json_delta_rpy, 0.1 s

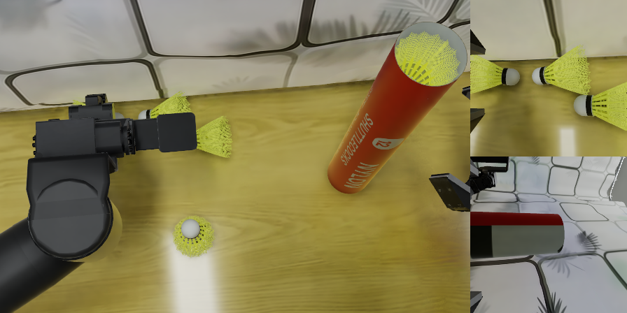R 345 -225 277, 47 77 43, 85 -52 0, 106. L 461 187 82, 43 10 -90, -90 4 -43, 58. Camera 152 27 844, 31 -4 -95, -11 -99 0

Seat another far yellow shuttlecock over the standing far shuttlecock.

{"right": {"grip": 0.99}, "left": {"position": {"x": 1.3, "y": -0.1, "z": -0.9}, "rotation": {"roll": 0.8, "pitch": 0.4, "yaw": -0.2}}}
